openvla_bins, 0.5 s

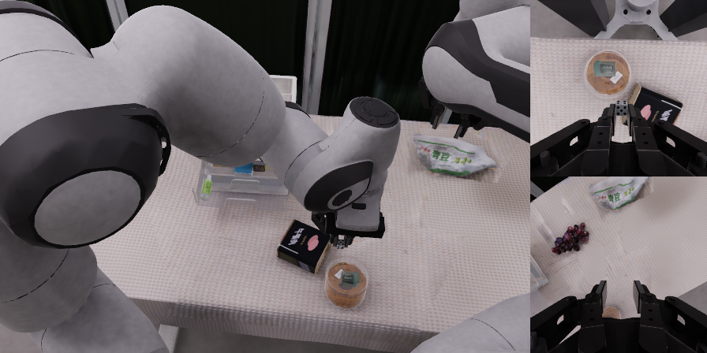R 314 -90 784, 10 51 85, 81 46 -37, 32. L 146 117 882, -1 63 78, -100 -8 5, 14. Camera 910, 0 -63 -78

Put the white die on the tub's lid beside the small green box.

128 128 128 128 128 128 96 143 153 141 129 130 129 0
